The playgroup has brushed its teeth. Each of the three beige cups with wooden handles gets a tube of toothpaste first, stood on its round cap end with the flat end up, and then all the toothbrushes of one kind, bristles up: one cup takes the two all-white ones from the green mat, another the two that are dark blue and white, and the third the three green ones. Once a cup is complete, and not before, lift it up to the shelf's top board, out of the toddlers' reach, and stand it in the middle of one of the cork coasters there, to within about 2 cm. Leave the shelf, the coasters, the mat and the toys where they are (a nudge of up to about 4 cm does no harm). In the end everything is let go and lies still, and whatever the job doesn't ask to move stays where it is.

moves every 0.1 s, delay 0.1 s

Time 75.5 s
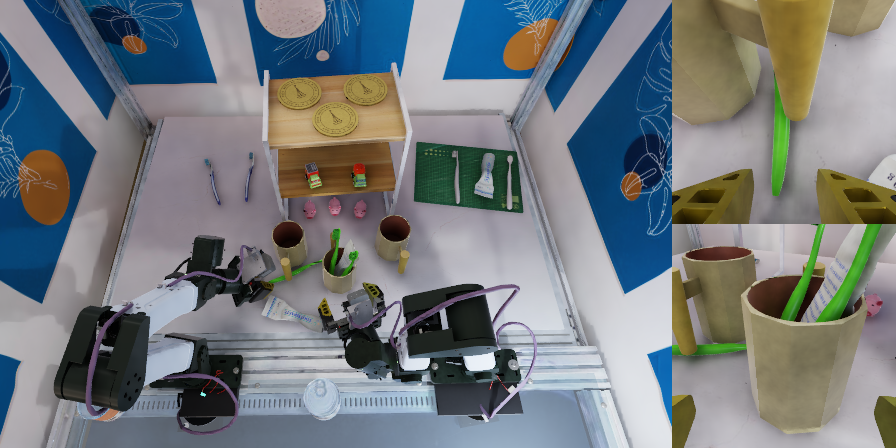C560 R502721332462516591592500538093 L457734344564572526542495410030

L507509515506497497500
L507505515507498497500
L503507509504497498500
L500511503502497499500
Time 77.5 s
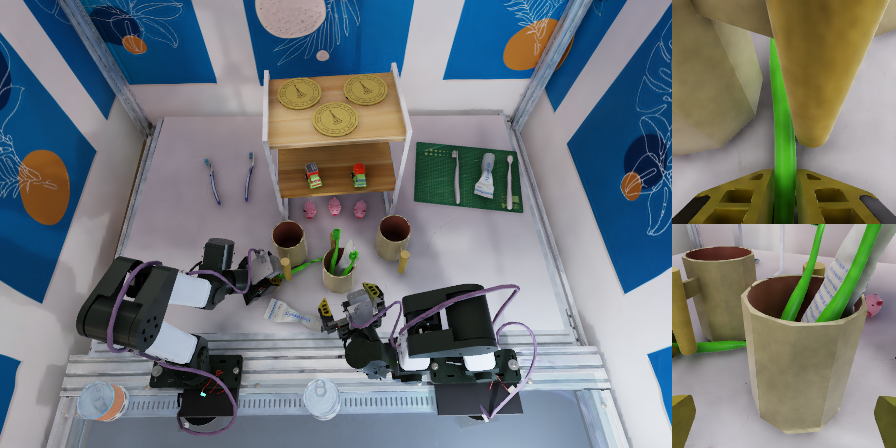C560 R502721332462516591592500538093 L458736349567566533543502410009

L458498475495498503491
L472502476495502500491
L477502472496505498491
L476502471497506498491
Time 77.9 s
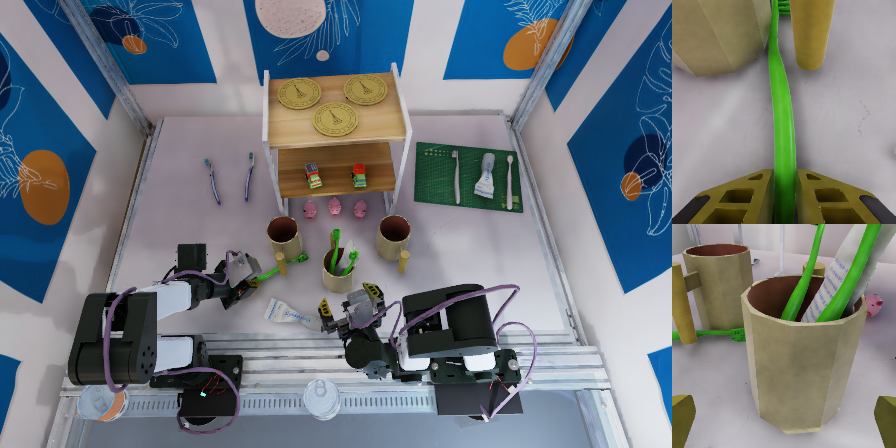C560 R502721332462516591592500538093 L446735345562570535548502412009

L470500471497505498491
L471497472498506498491
L474496473499507497491
L475496473499507497491
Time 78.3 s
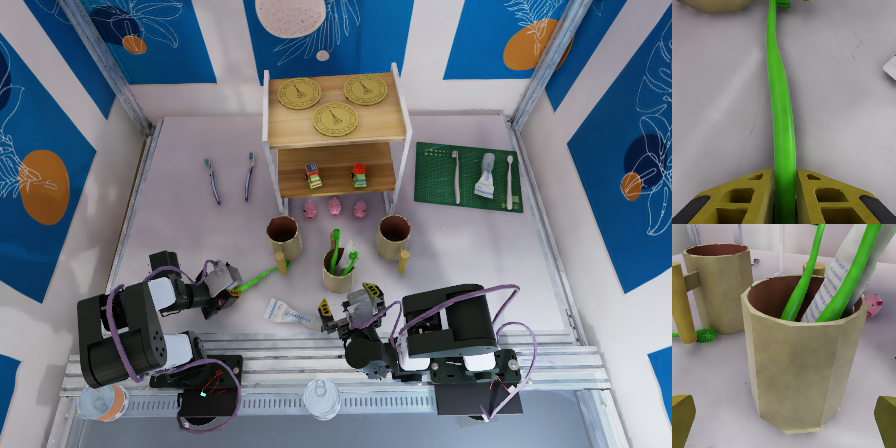C560 R502721332462516591592500538093 L433736340561571535549501413009

L473496475500502497491
L469496478500498498491
L480495483
L479495495500495499491
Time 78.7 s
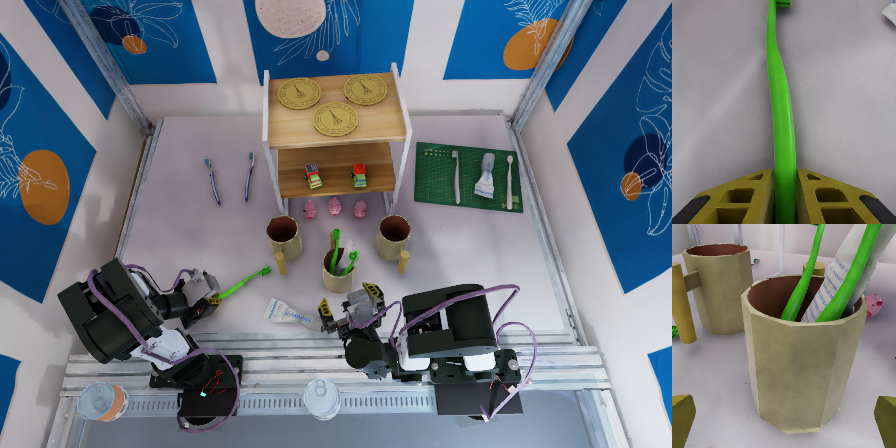C560 R502721332462516591592500538093 L422736335560569539554500416009

L477495504500490499491
L478495507499488497491
L480496513499489497491
L483497517500491497491
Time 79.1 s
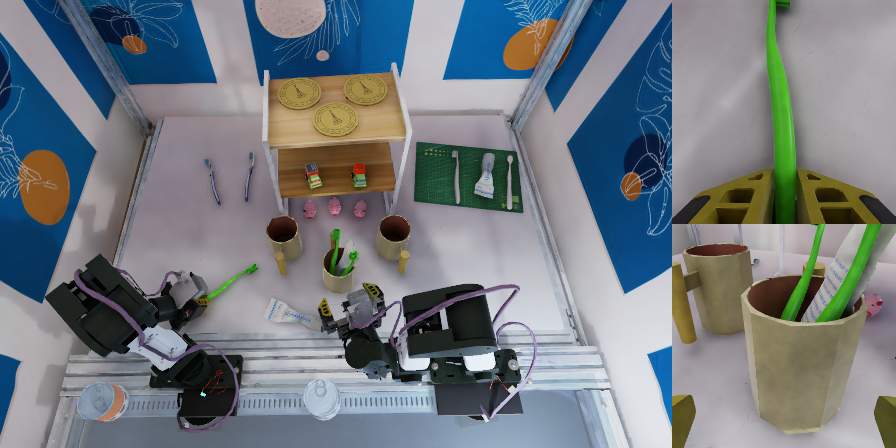C560 R502721332462516591592500538093 L416736335557570543560500420009

L482498519500491498491
L482498520501491499491
L485498517501492499491
L487499516501494500491
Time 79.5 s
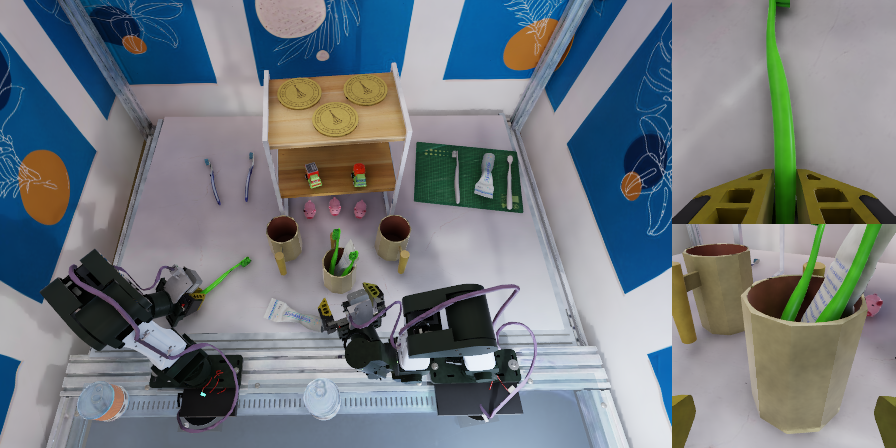C560 R502721332462516591592500538093 L412736339555569546565499424009

L488499515501495500491
L488499515501496500491
L489500514501497500491
L489500514
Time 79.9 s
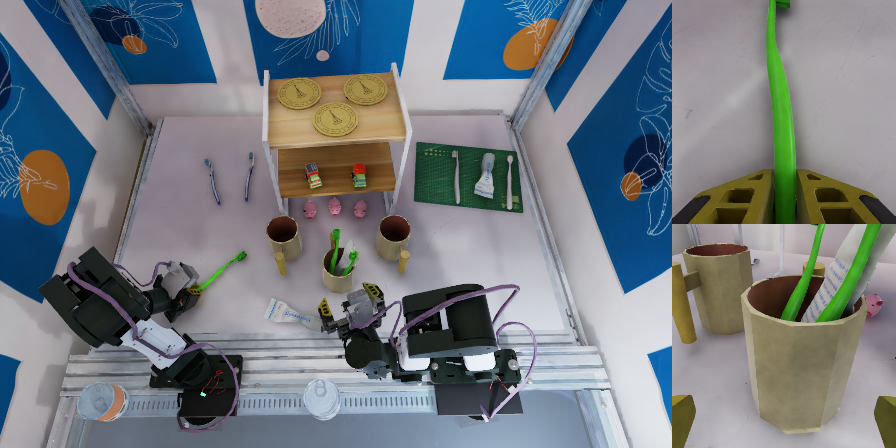C560 R502721332462516591592500538093 L410736342555569548567499426009

L490500512
L492500510
L493500507
L494500505
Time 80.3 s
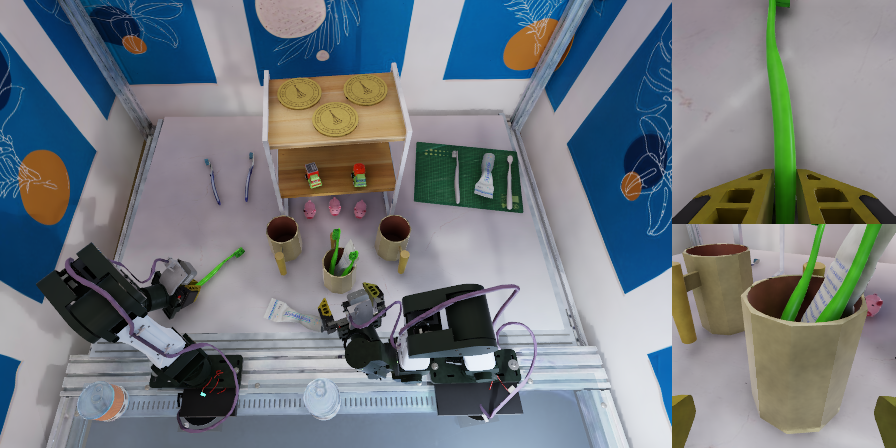C560 R502721332462516591592500538093 L409736344555568549567499426009

L494500505
L495500505
L495500504
L497500503
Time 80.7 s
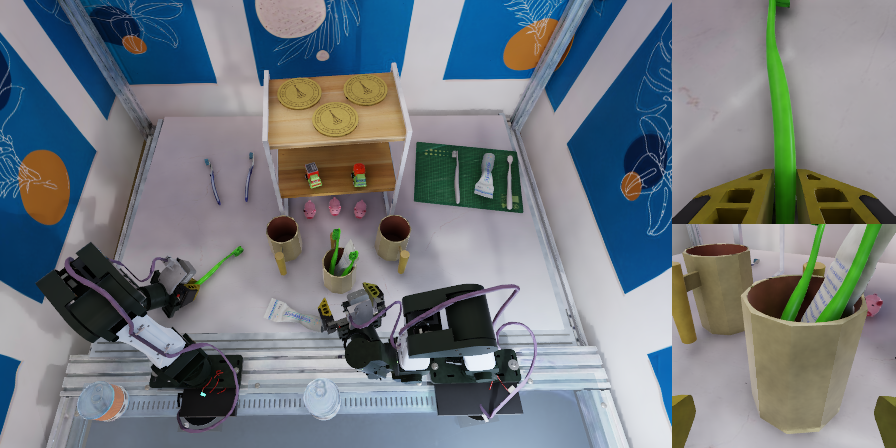C560 R502721332462516591592500538093 L408736345554568549568499427009

hold
hold
hold
hold
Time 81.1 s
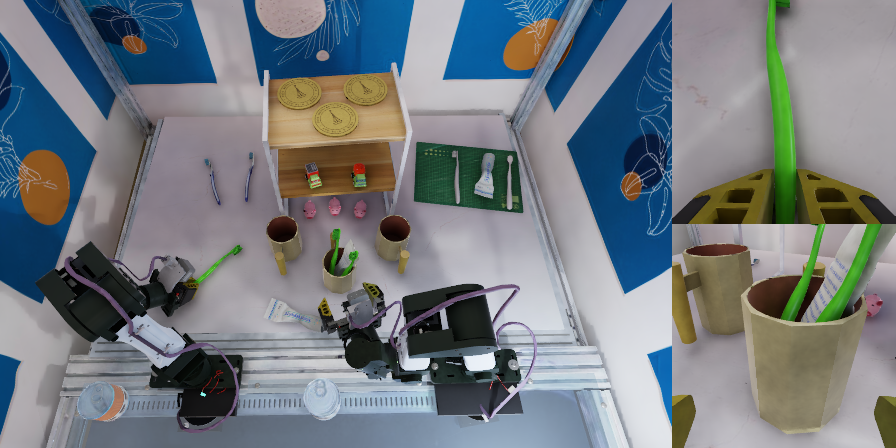C560 R502721332462516591592500538093 L408736345553569550569499427009

L501500499500500500525
L501500499500500500525
L501500499500500500519
hold
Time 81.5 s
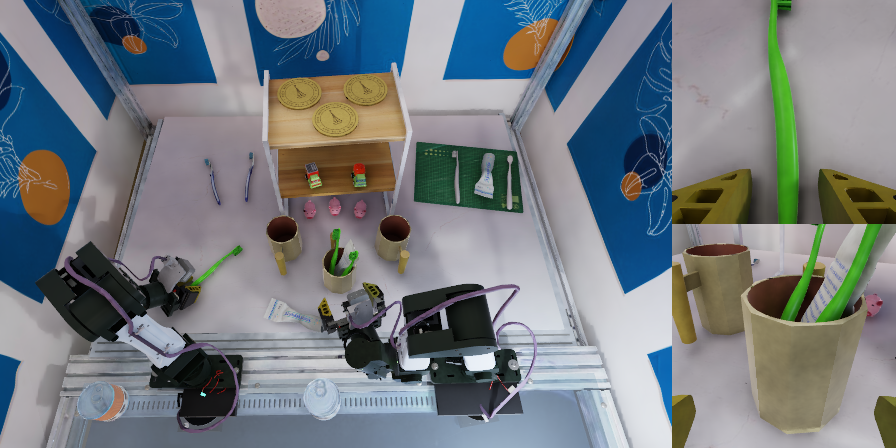C560 R502721332462516591592500538093 L408736345553569550569500427032

hold
hold
L501483499498500501500
L501467499497500502500
L503455501491499506500
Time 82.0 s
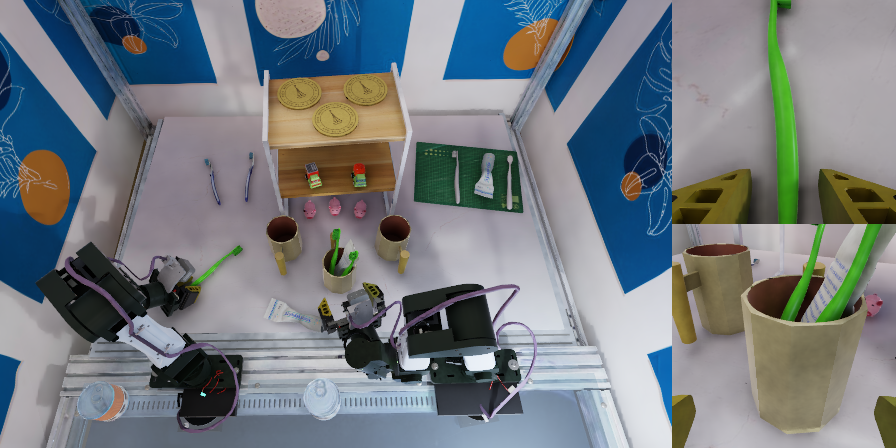C560 R502721332462516591592500538093 L407734345551571548568501427032

L508450503485499509500
L515461504479497509506
L517473503475495509506
L517485505473492510500
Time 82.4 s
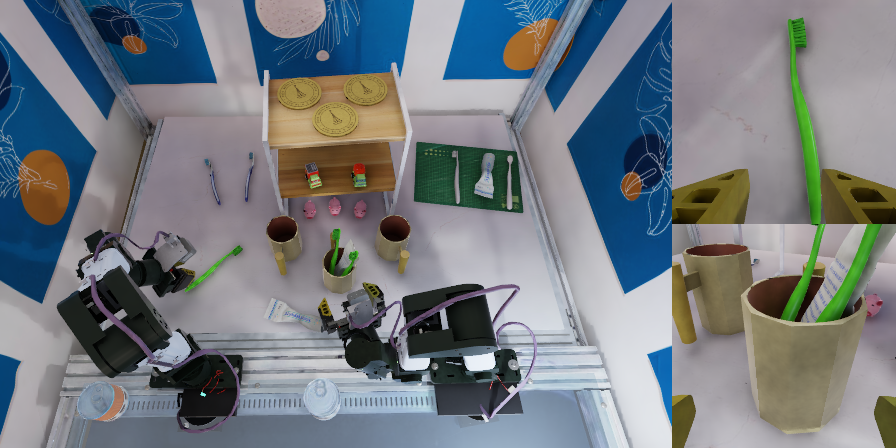C560 R502721332462516591592500538093 L409720351540583539565504424037

L515490508473491512500
L514493511475490515500
L512497512476489516500
L512499509477488518500
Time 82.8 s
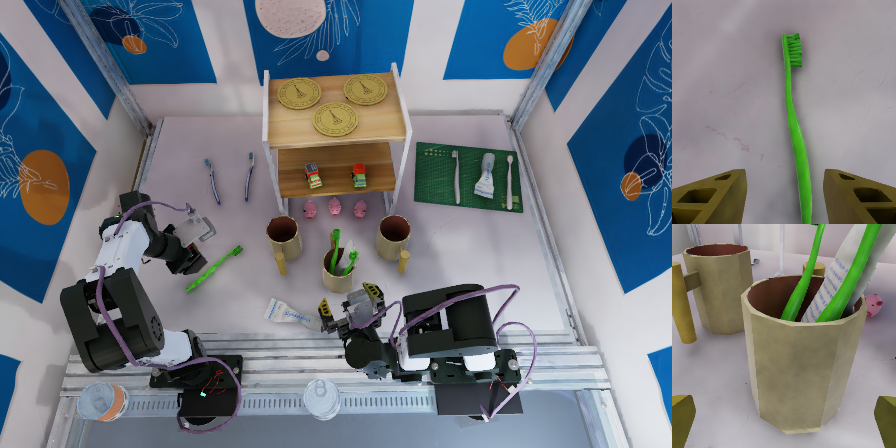C560 R502721332462516591592500538093 L416718358526595519566497425037

L511499508477489519500
L511499507478489520500
L510499506479490521500
L508502501479490521500
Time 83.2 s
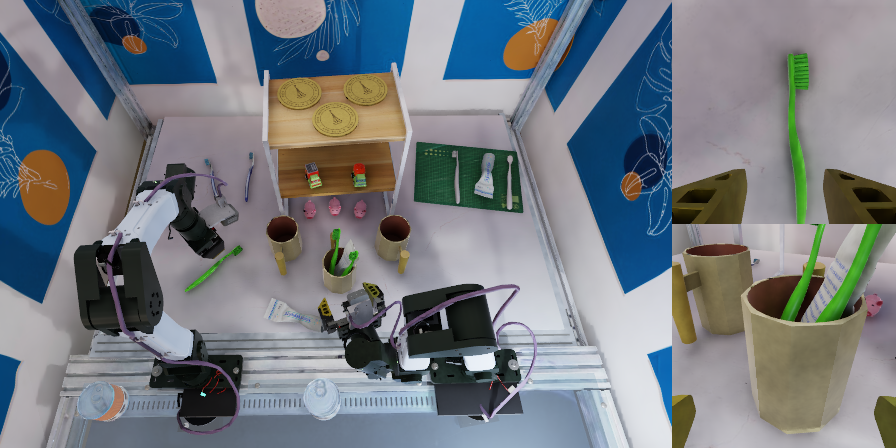C560 R502721332462516591592500538093 L423719365506600501570496428037

L505503498481491520500
L501502494484492517500
L498503491486493514500
L496502490488494512500
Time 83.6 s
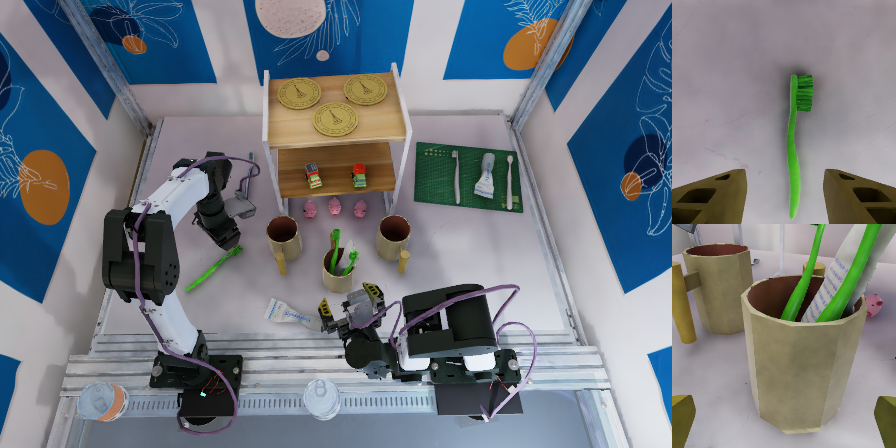C560 R502721332462516591592500538093 L426721368490599487574498433037

L496503490488496511500
L497502491489497509500
L497502490490498508500
L496503490491498508500
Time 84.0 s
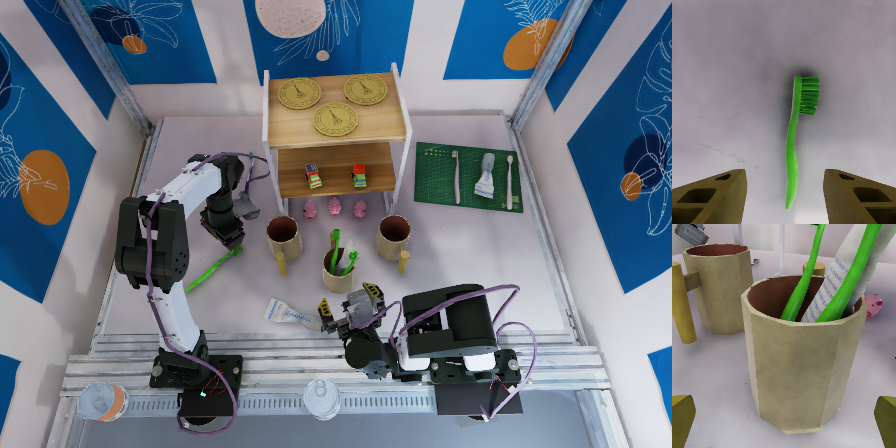C560 R502721332462516591592500538093 L426724368483596479576500435037

L496502489491498507500
L496500490492499506500
L496497490494499504500
L496495491495499503500
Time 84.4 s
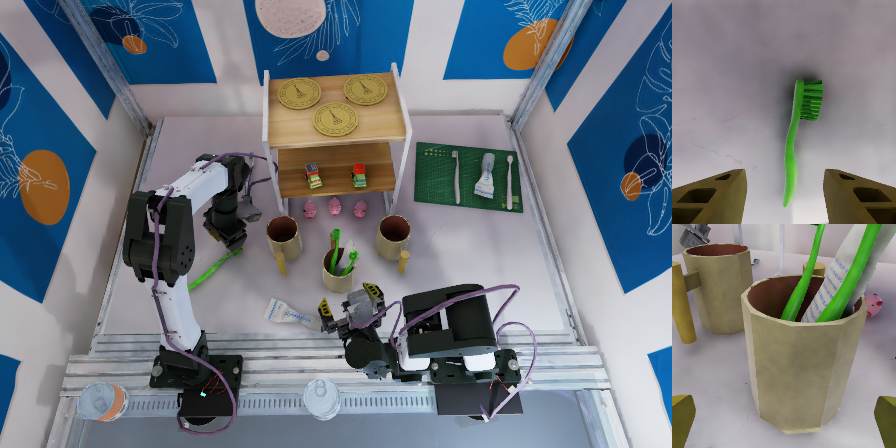C560 R502721332462516591592500538093 L426726368479595476577501436037

L497495491495500502500
L497495491495500502500
L497495491495500502500
L498496492495500501500
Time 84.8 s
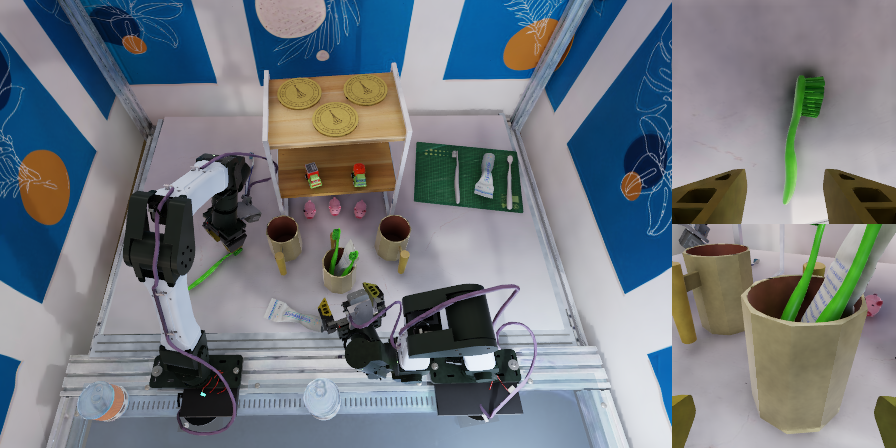C560 R502721332462516591592500538093 L426725367478594475577501436037

L498497494496500501500
L499499496
L499500497
hold
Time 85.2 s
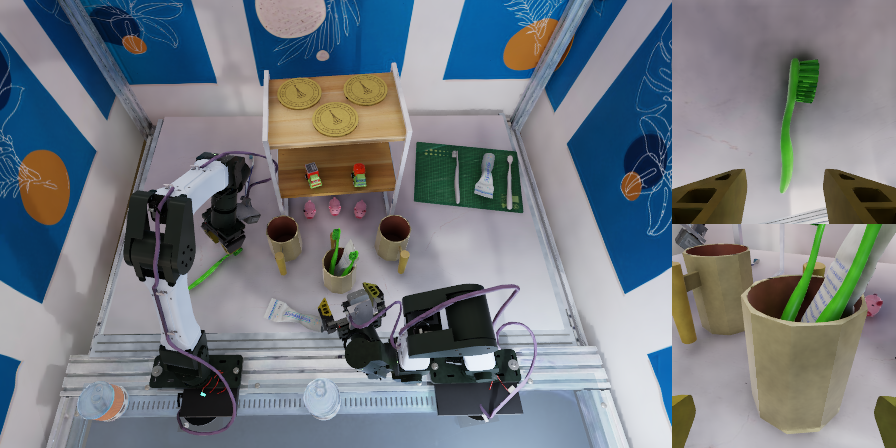C560 R502721332462516591592500538093 L425725366477593471577499436037

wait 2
L496514495
L492528490500501500500
L492530489
L493528493
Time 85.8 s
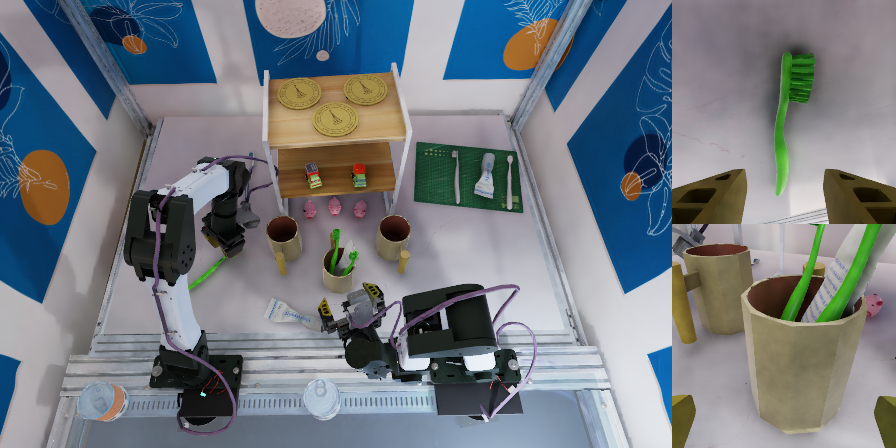C560 R502721332462516591592500538093 L424729361476592468577498436037

L494525500505502499500
L493525501504502499500
L493523501504502499500
L494520504504501498500
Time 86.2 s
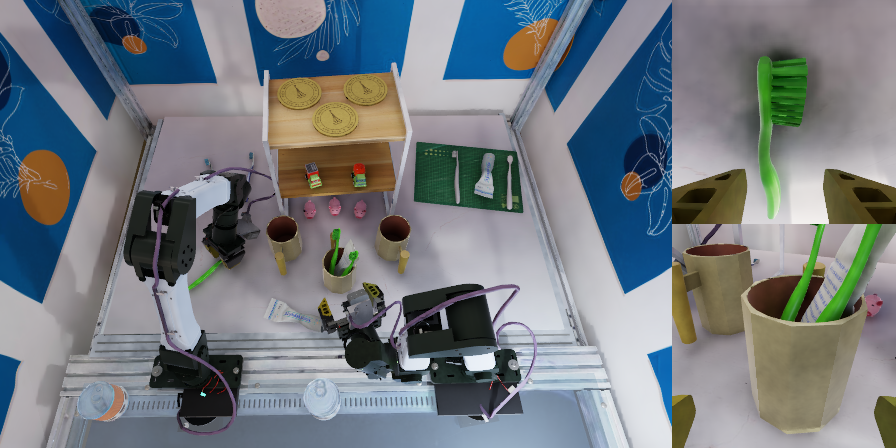C560 R502721332462516591592500538093 L424735360475592469577499436037

L496520504503501498500
L496518504502501499494
L497517503502501499494
L498514501501501498490
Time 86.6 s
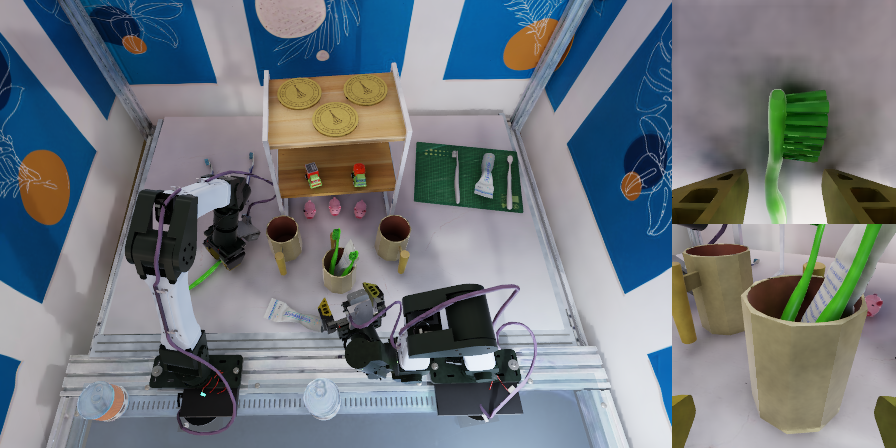C560 R502721332462516591592500538093 L423738361475592471577500436033

L498514501501501498493
L498514501
L498514502
L498514502
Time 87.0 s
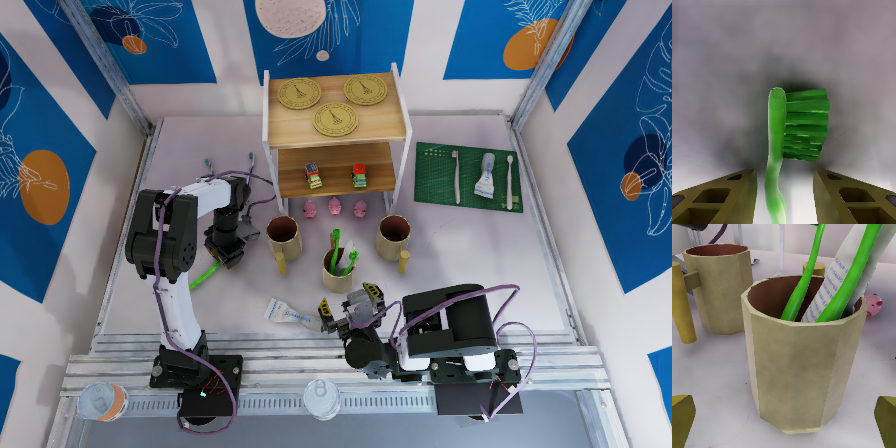C560 R502721332462516591592500538093 L423738360475592470577500436027

L498514502
L498514502502501498473
L498514502502501498473
L498514502502501498491
L498514502502501498493
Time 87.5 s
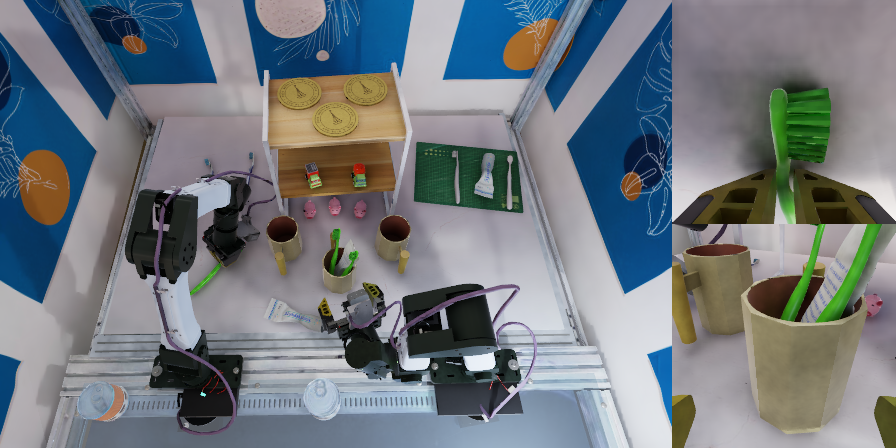C560 R502721332462516591592500538093 L423738360475592470576500435006

L499514502502501498494
L499514502502500498494
L498500501
L497486501
L500475500508502493494
L503464499514503488494
L510455497520504484494
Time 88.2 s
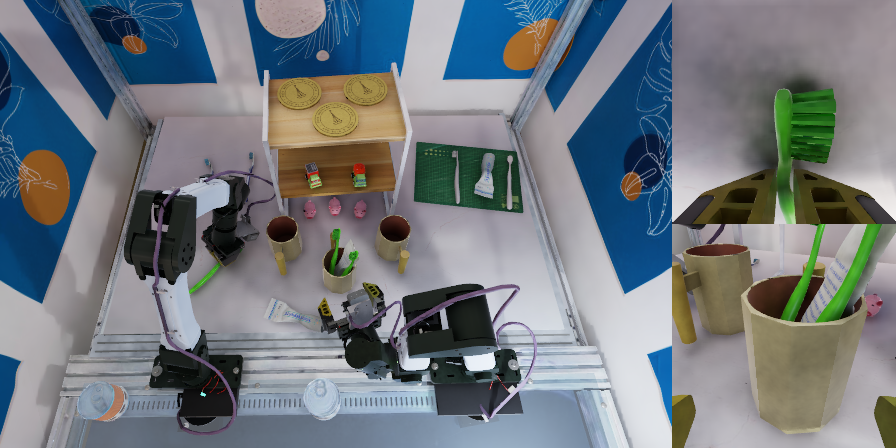C560 R502721332462516591592500538093 L422734360476593473576500434006

L518455497524505481494
L527460498524507480494
L533464498523508479494
L540463502523509479494
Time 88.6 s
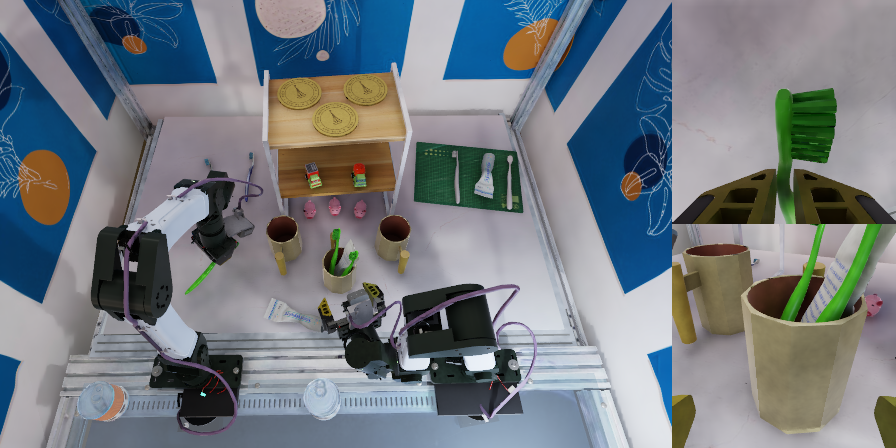C560 R502721332462516591592500538093 L426721356490599494574503432006

L545460503524510478494
L552455506523512477494
L554451507523512477494
L558446509521513476494
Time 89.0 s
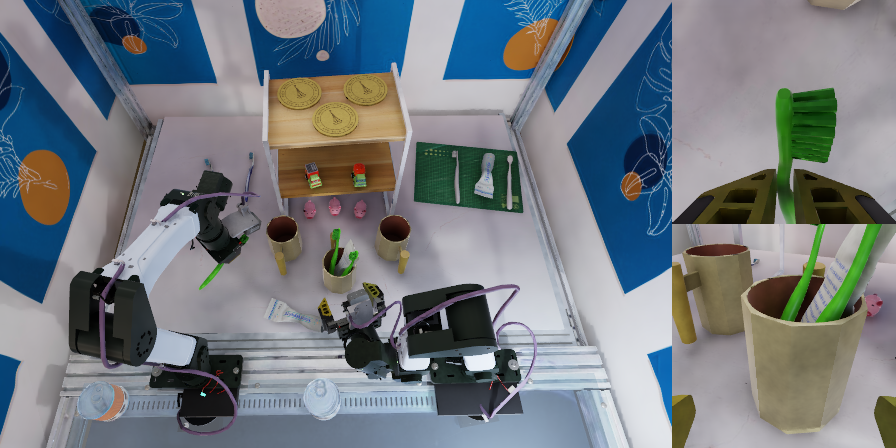C560 R502721332462516591592500538093 L438710355507599512567504426006

L560440512521513475494
L563432516522512473494
L548444515518507478494
L549442513518507477494
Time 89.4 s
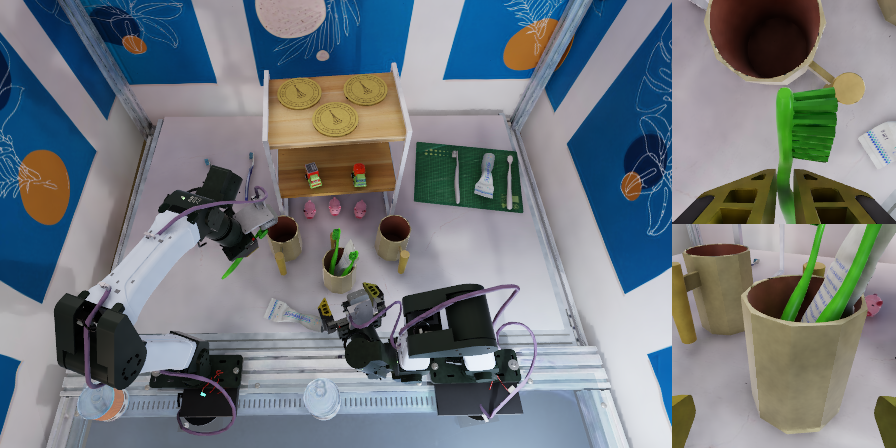C560 R502721332462516591592500538093 L452698356525594522558503419006

L553441510518507475494
L562434509520509471494
L550441509518507474494
L548442506518506472494
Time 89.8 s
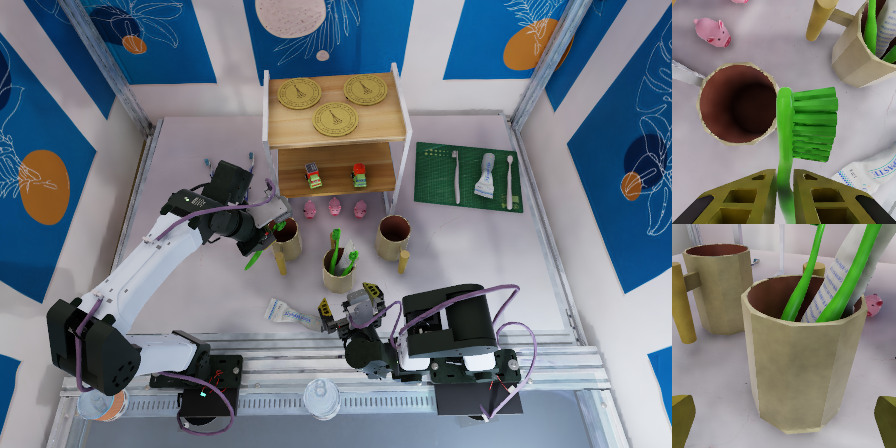C560 R502721332462516591592500538093 L465690356541587527553501415006

L551443503518507470494
L557443496519508467494
L558447490519509466494
L543457493515507472494
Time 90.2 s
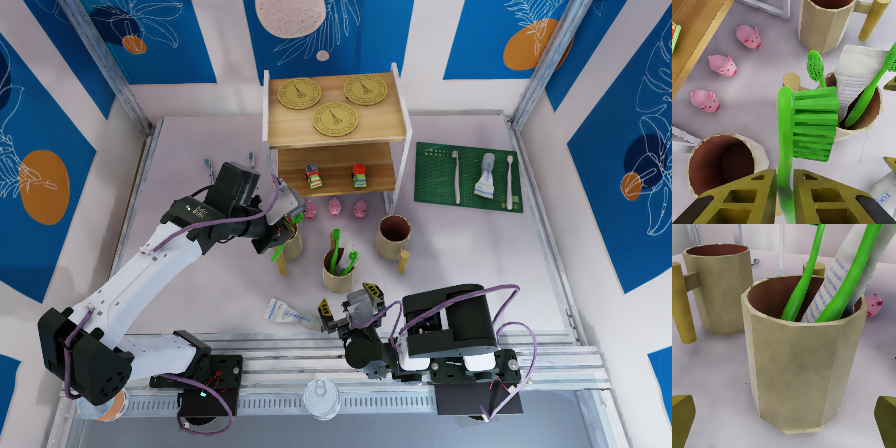C560 R502721332462516591592500538093 L477682354558575532548500412006

L539459494514506472494
L538459494515505473494
L537460490515505473494
L532458492514505476494
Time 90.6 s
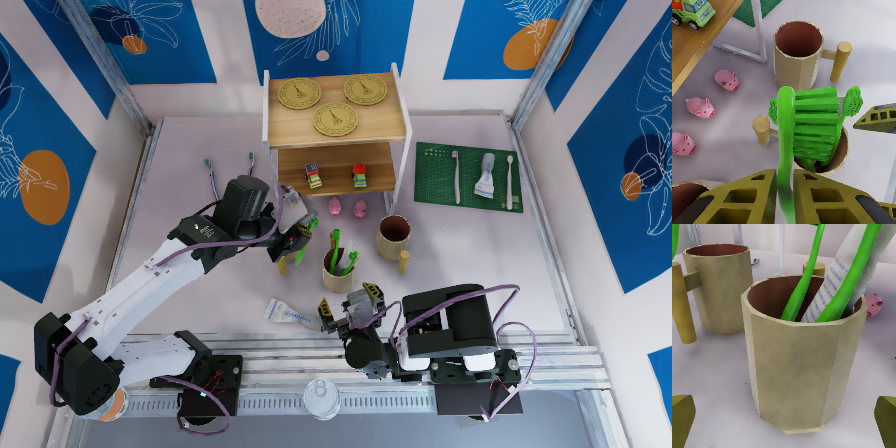C560 R502721332462516591592500538093 L486681350569564532544497410006

L526456497514503477494
L523457498513503479494
L521460496513503480494
L518461496512503482494
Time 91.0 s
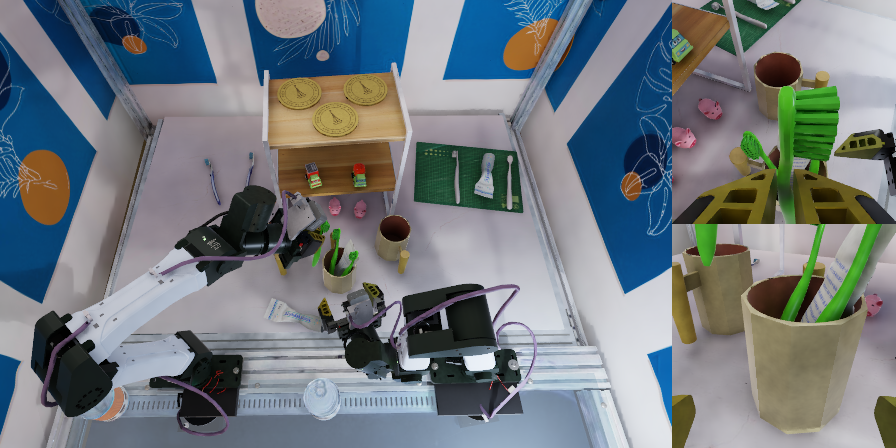C560 R502721332462516591592500538093 L492679349576556533542496410006

L516462497512502483494
L515461498512501483494
L515463497512501483494
L513463498512501484494
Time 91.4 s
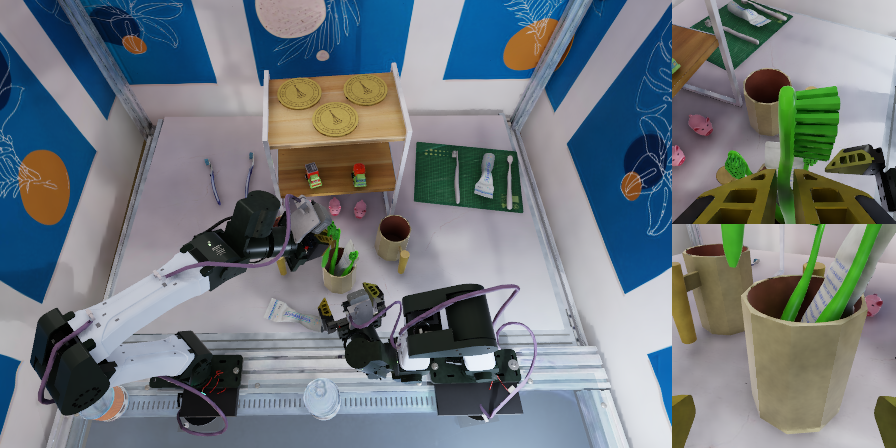C560 R502721332462516591592500538093 L495679347579551533541495409006

L510463499512501485494
L507463501511500486494
L505465500510500487494
L505466500510500488494
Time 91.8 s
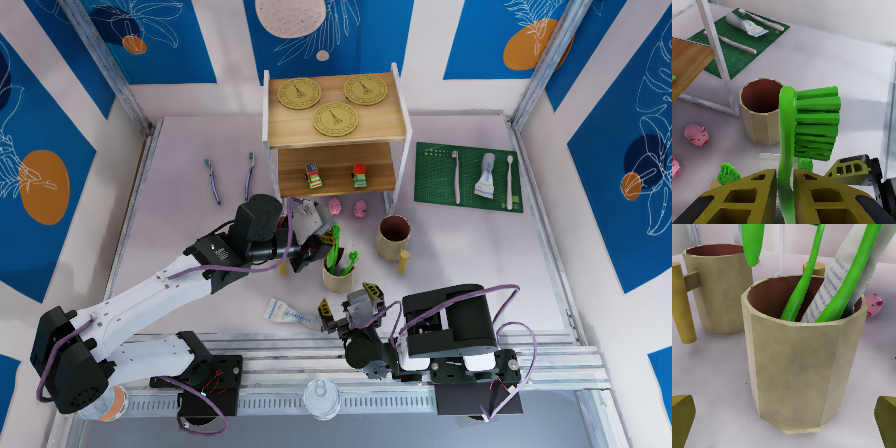C560 R502721332462516591592500538093 L497678347581549533541496409006

L504467499510501488494
L504467499510501488494
L504469500509501489494
L505475501507501491494
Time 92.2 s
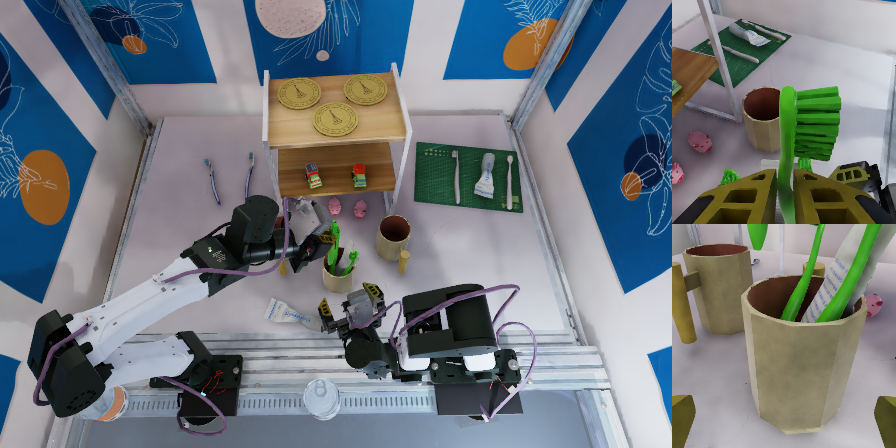C560 R502721332462516591592500538093 L497674347583543536541498409006

L505484502505501494494
L504491501503501496494
L502495500
L501498499
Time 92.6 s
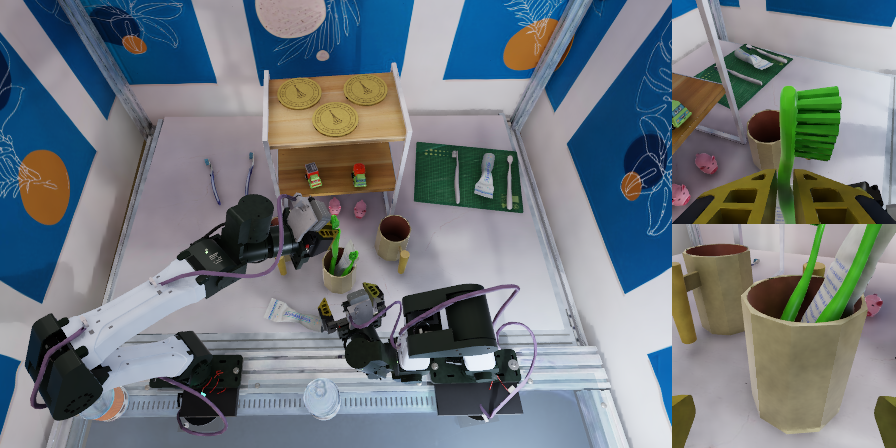C560 R502721332462516591592500538093 L498669348585537538541500409006

hold
hold
hold
hold
L500506502501500499494
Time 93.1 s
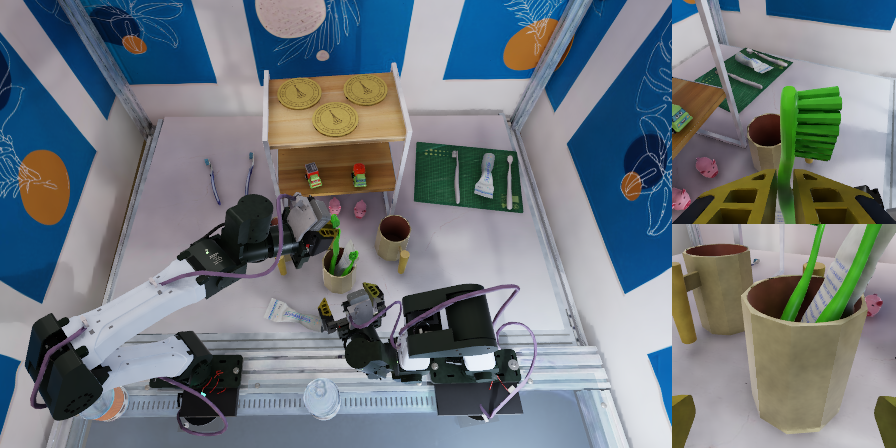C560 R502721332462516591592500538093 L498669348585536537540500408006

L500511505503500497494
L500521505503500497494
L501524505503500497494
L501525506503499497494
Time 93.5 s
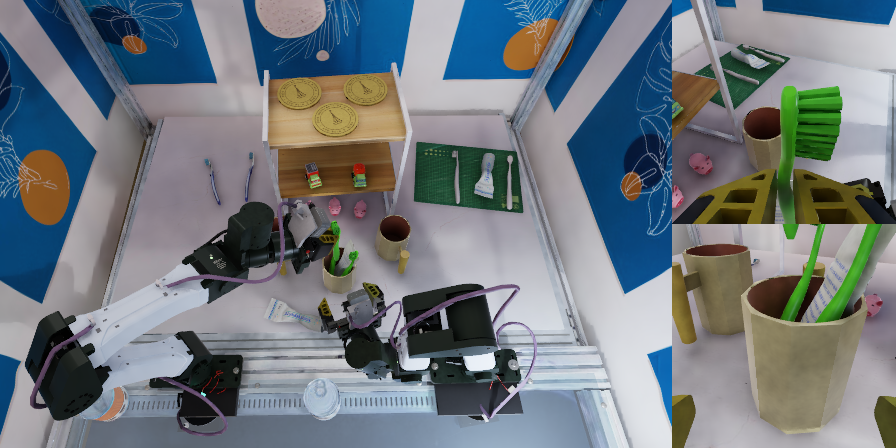C560 R502721332462516591592500538093 L498677347586536536539500408006

L502526507504498497494
L501532505503499498494
L501536503503499498494
L501523503503499498494
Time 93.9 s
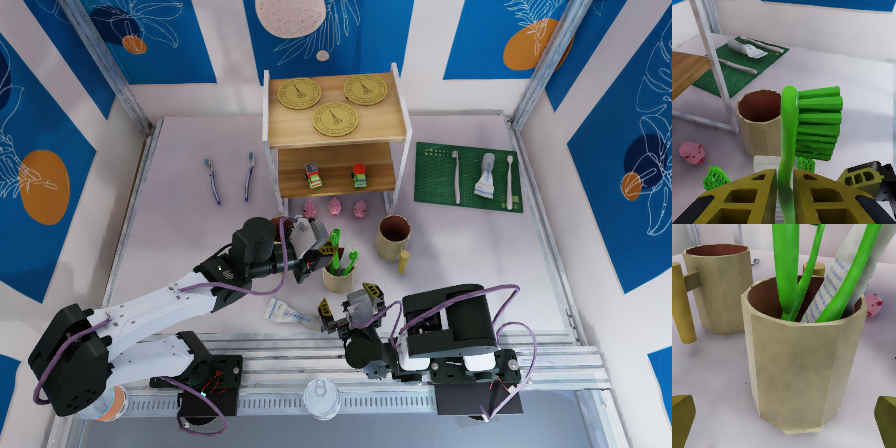C560 R502721332462516591592500538093 L497689346586535536539500408006

L501523503502499498494
L502524504502499498494
L501530503501499500494
L500532502499499502494
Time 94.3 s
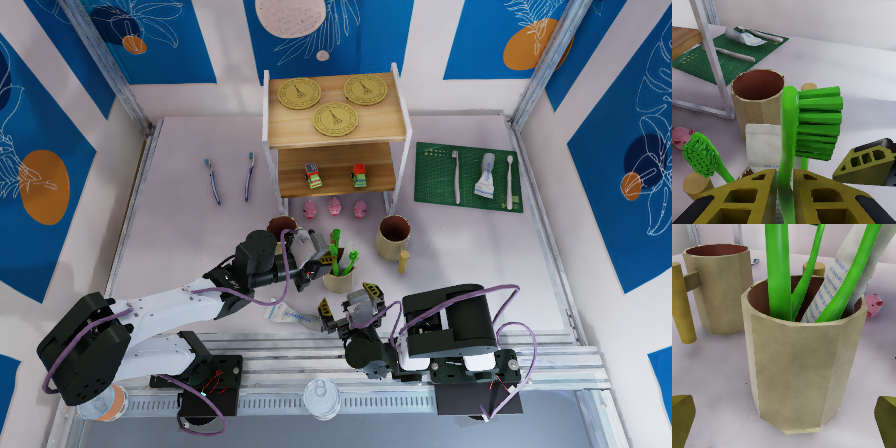C560 R502721332462516591592500538093 L497699345586536536539499408006

L500519503
L501512503501499500494
L501506503501499500515
L501504503500499501515
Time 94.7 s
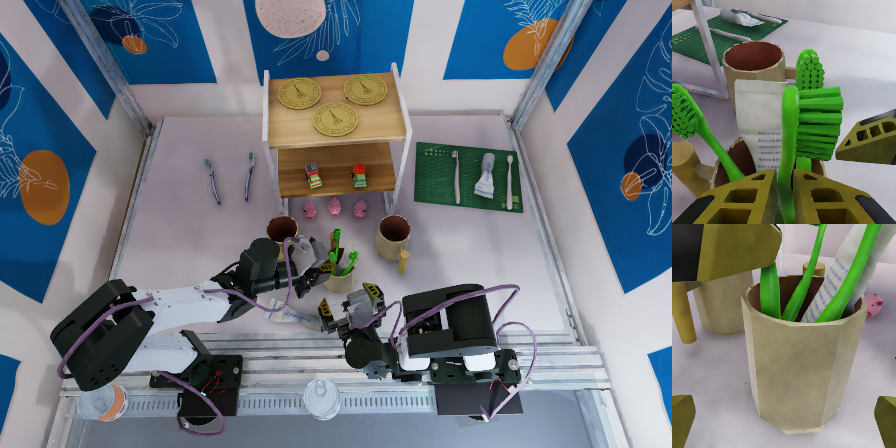C560 R502721332462516591592500538093 L496704345586536536539499408008

L501504503500499501512
L501505503
L500505503
L500506503
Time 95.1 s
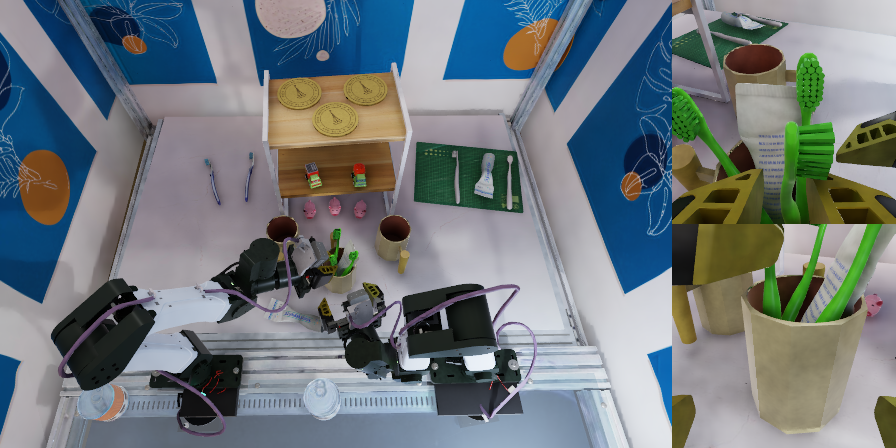C560 R502721332462516591592500538093 L497704345586536536539499408020

L487495497
L474483491
L463476491501495501500
L456480495500491501500
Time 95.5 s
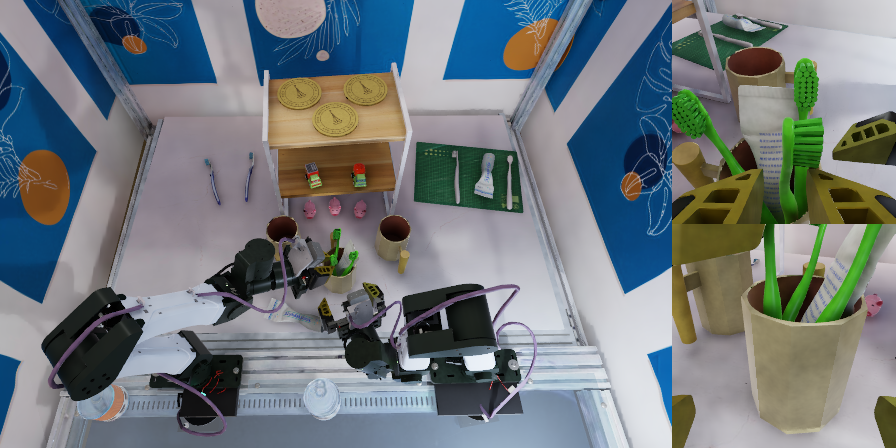C560 R502721332462516591592500538093 L492697344587531539541501409020

L458495497497489504500
L459512507494487506500
L459518517494486507500
L457519526495484506500
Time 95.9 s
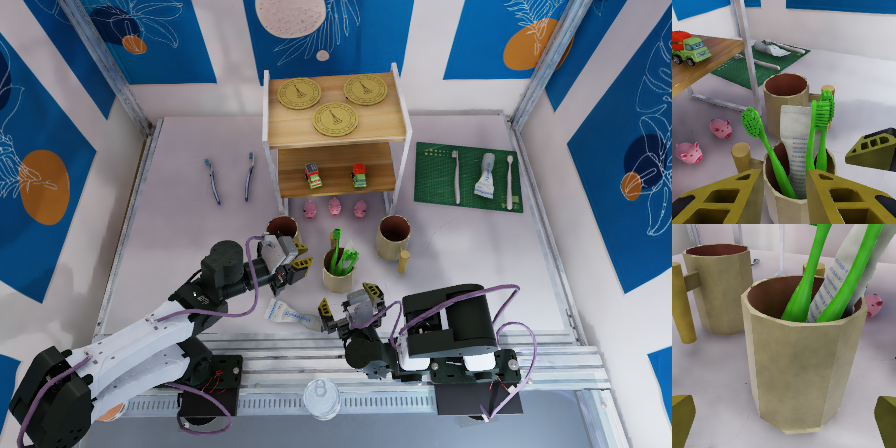C560 R502721332462516591592500538093 L480691346581529551552502415020

L469515518496489505500
L472510516498491504500
L472507518499491503500
L465507525500488503500
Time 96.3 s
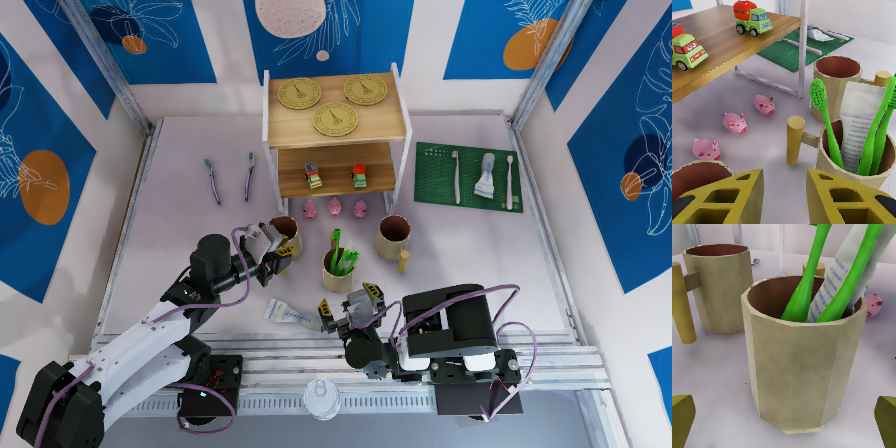C560 R502721332462516591592500538093 L470693354572531561564501423020

L474507519500492503500
L475506519500492503500
L473502521502492503500
L466499527504489503500
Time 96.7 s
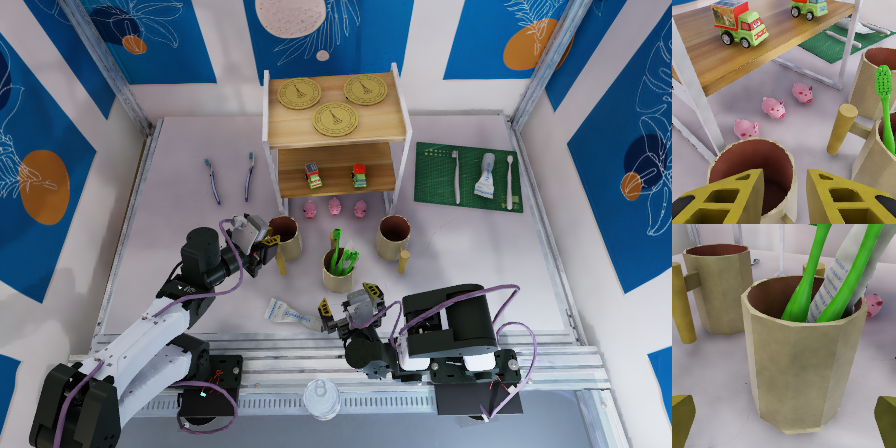C560 R502721332462516591592500538093 L460696361564535569573500432020

L474496521504492502500
L475493521505492502500
L472490524506491502500
L465490529506489502500
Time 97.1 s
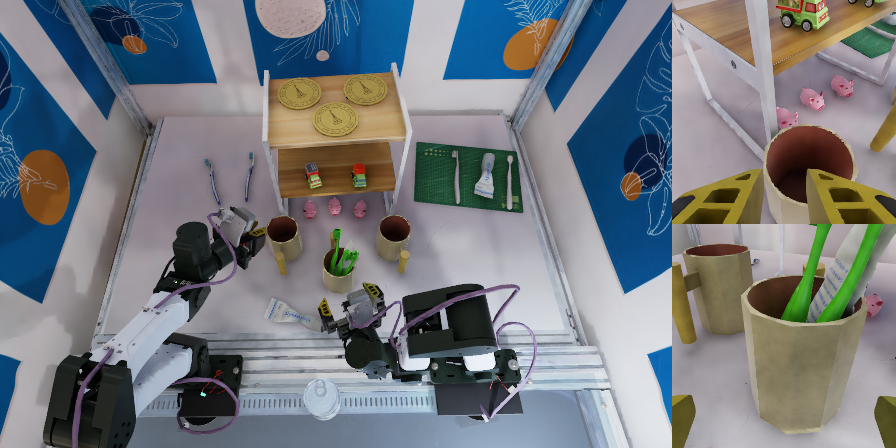C560 R502721332462516591592500538093 L451699367554537576581501441020

L473488524506492502500
L474483525507492502500
L471480528508492503500
L464481532508489503500
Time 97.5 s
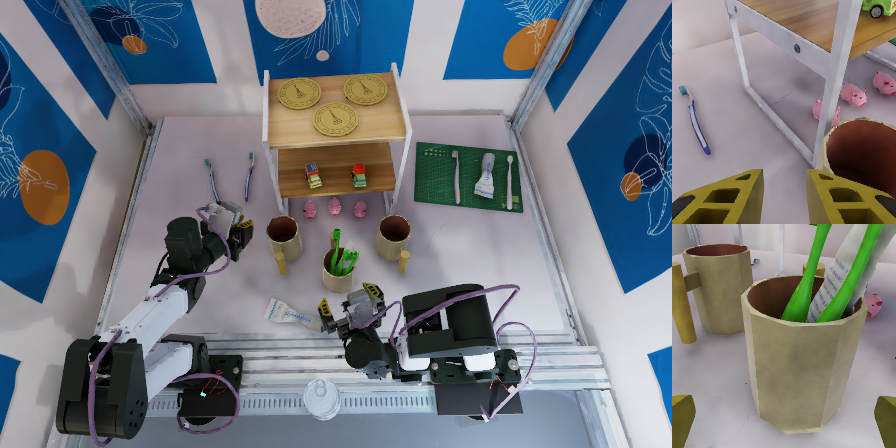C560 R502721332462516591592500538093 L442701374545538581587501451020

L471483526508492503500
L475483522507493503500
L477482521507494503500
L476482522507493503500
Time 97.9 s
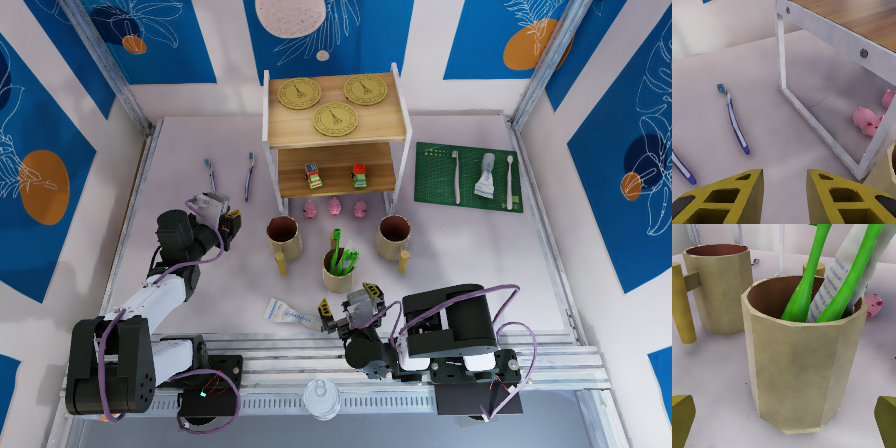C560 R502721332462516591592500538093 L434701379537537585591503459020

L477484520507494503500
L480485517506495503500
L482485515506495503500
L484484514506496503500
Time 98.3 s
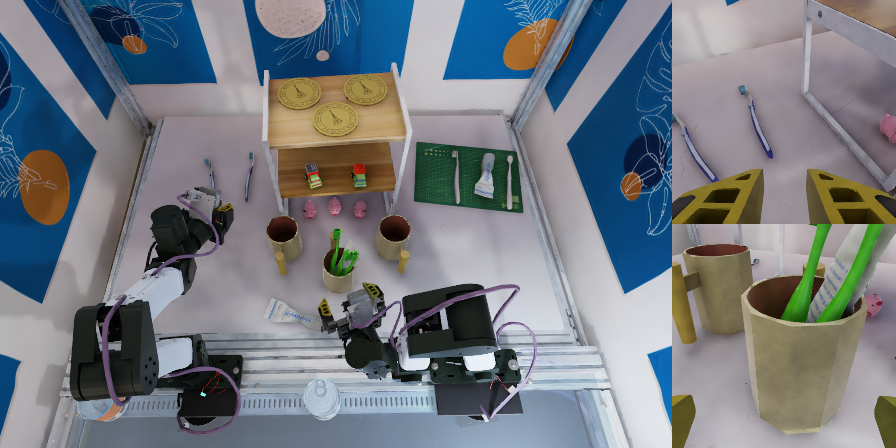C560 R502721332462516591592500538093 L429700383533536588593503464020

L485485514505496503500
L484486514505495503500
L484486513505495504500
L484486512504495504500
